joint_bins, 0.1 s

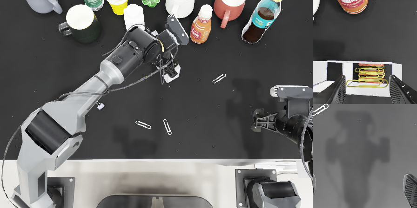R joints 1 52 -42 -3 62 4, 197 -312 151, 41 -2 -91, -3 -100 1, 98. L joints -44 119 -107 0 57 18, 384 -42 107, 26 -29 -92, -86 -51 -9, 48. Camera 54 -5 893, 24 -1 -97, -3 -100 0

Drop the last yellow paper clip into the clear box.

128 128 128 128 128 128 254 128 128 128 128 128 128 115
